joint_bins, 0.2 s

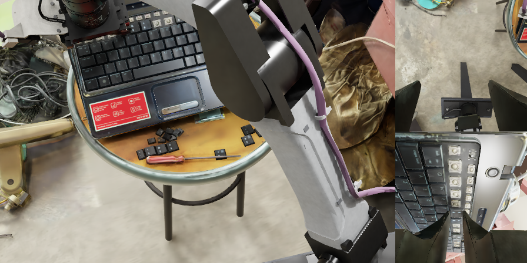R joints 36 127 112 -58 14 -59, 430 -1 111, 38 -1 -93, 92 5 38, 16. L joints 12 86 110 -87 5 9, 277 280 317, 47 2 -88, 3 -100 0, 87. Camera -120 4 713, 48 -12 -87, -23 -97 0

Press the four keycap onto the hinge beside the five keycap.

128 129 125 131 128 127 25 128 128 128 128 128 128 255
